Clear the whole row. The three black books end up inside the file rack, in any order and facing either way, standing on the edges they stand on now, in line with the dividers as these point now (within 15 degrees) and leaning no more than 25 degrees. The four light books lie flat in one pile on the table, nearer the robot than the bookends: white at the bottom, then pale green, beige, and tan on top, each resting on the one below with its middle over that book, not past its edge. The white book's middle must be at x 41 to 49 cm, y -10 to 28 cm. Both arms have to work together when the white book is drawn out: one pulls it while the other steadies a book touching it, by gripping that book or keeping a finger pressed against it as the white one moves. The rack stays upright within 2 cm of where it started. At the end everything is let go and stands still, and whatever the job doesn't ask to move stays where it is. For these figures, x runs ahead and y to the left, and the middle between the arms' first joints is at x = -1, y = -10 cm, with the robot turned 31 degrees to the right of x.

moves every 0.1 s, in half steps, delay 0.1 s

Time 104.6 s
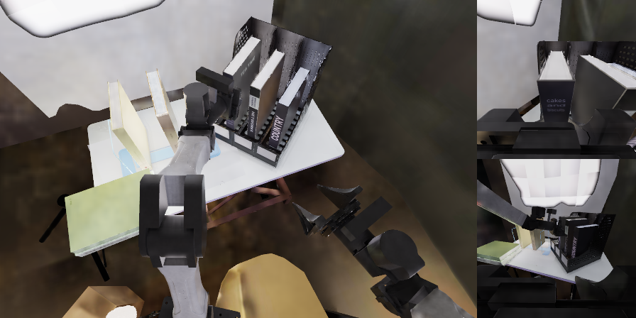C563 R540642304443508582582500557074 L499652385549522584587499450053

L499492502
L499490502
L499490502
L499490502
L483484473
L466476447
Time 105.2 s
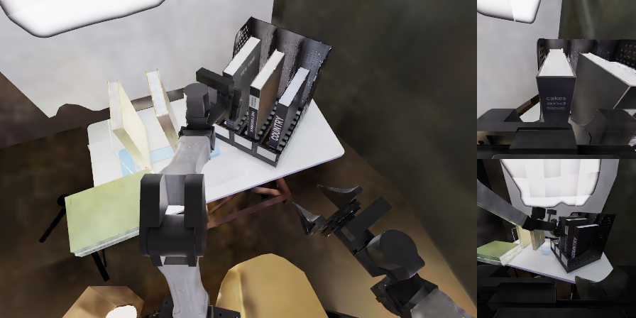C563 R540642304443508582582500557074 L499652385549522584587499450052

L458460415
L449428400506502500500
L452398393510502502500
L459392385512502503500
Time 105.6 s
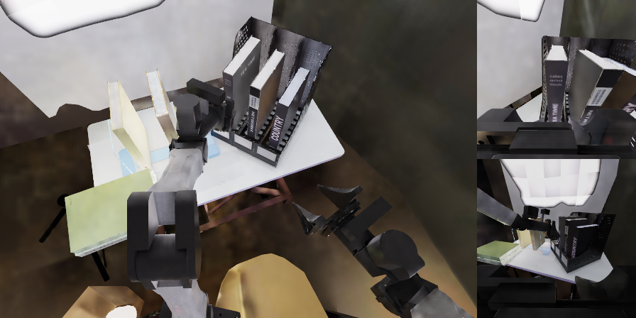C563 R540642304443508582582500557074 L492648371547525585588497452052

L459416376512494503518
L452442371507486503518
L442482369504472502507
L434506374504458502500
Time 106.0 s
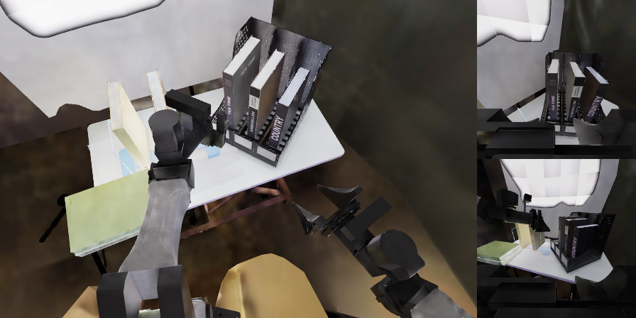C563 R540642304443508582582500557074 L485636351542521588590499457069

L422522380504448502500
L410526388504442500500
L391526404506440500500
L377530416506440500500
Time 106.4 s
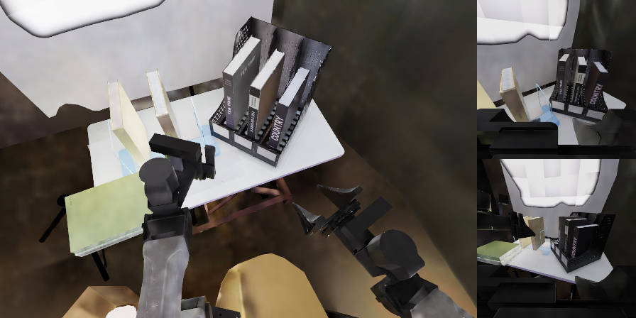C563 R540642304443508582582500557074 L474640332518520596598500482069

L365536439504444500500
L363540455502450501500
L364544469500456500500
L367550476498460499500
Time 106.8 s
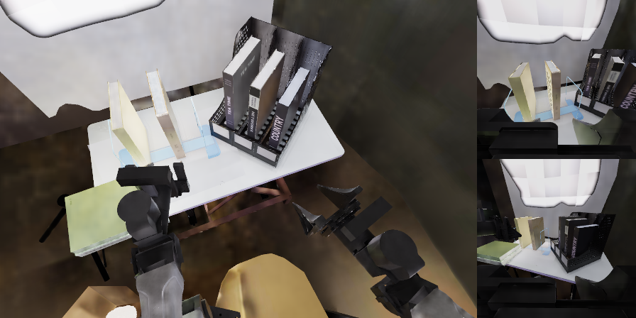C563 R540642304443508582582500557074 L450643325488515598599502512069

L393556492495470496500
L422552506495480496500
L455538520495490496500
L471520527498494499500
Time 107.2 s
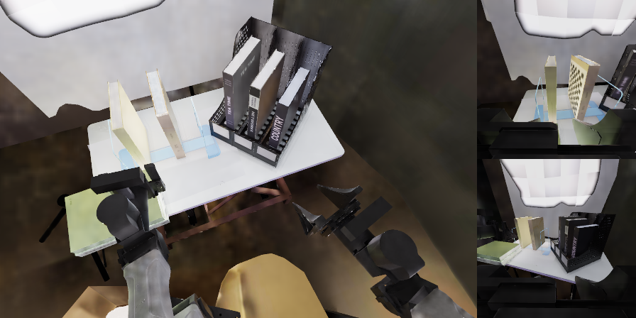C563 R540642304443508582582500557074 L436652326476519595597500525069

L482494523
L485476515507496503500
L488474508507498503500
L491478507506498502500
